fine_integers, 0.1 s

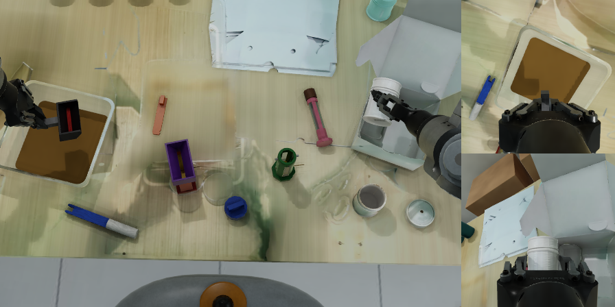R 586 -311 153, 67 27 -70, -16 -86 -48, 57. L 523 366 130, -1 -25 -97, 98 21 -6, 14. Camera 91 -19 1251, 32 1 -95, 3 -100 0
58641,-31099,15339,-25251,4530,-9191,5650,52292,36607,12968,18643,23174,-3006,1399

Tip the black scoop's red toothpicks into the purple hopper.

56707,-28322,15720,-25018,3332,-9930,1615,52192,35061,13829,17362,24066,-3366,0
